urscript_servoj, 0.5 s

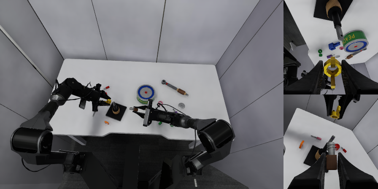R joints 31 95 -30 -50 -53 -6, 249 0 176, 33 91 -26, 86 -17 48, 15. L joints -4 84 -60 -42 65 -76, 278 151 206, 9 -63 -77, 99 1 10, 27. Camera -89 -22 936, 50 -1 -87, 2 -100 2
servoj([0.5477, 1.6580, -0.5291, -0.8677, -0.9321, -0.1117]) # right
rq_move(216) # right
servoj([-0.0768, 1.4641, -1.0388, -0.7329, 1.1407, -1.3277]) # left
rq_move(187) # left

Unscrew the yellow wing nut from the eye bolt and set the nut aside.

rq_move(255) # right
servoj([0.0020, 1.6357, -1.1273, -0.3549, 1.0743, -0.8669]) # left
rq_move(255) # left
